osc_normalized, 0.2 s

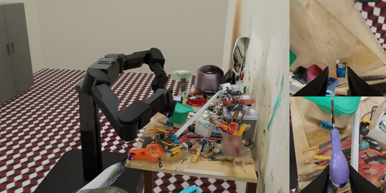R 495 -98 142, 15 51 -85, 98 -22 5, 34. L 429 243 40, 23 7 -97, -70 71 -12, 33. Base. Camera 616 -1666 818, -15 93 -34, 99 16 0

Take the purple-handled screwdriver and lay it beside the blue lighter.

[-0.021, 0.088, 0.022, -0.002, 0.002, 0.008, 1.00, -0.013, -0.010, 0.161, -0.140, -0.015, 0.064, 0.31, 0.000, 0.000, 0.000]
